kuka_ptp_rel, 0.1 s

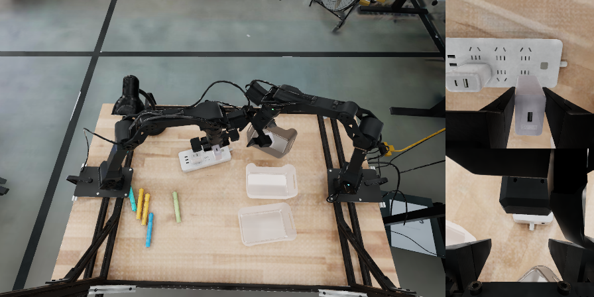R joints -32 108 88 -52 -26 131, 158 -59 139, -21 46 -86, 93 38 -3, 70. L joints 19 123 108 -74 -1 -90, 126 55 105, 3 -2 -100, 31 -95 3, 28. Camera -262 26 923, 43 0 -90, 2 -100 1

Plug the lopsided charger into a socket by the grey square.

R: PTP_REL {A1 -0.07, A2 -0.31, A3 -0.28, A4 -0.22, A5 0.79, A6 0.29}
R: GRIP(70.7)
L: PTP_REL {A1 0.08, A2 0.32, A3 0.22, A4 -0.31, A5 0.14, A6 0.29}
L: GRIP(0.0)
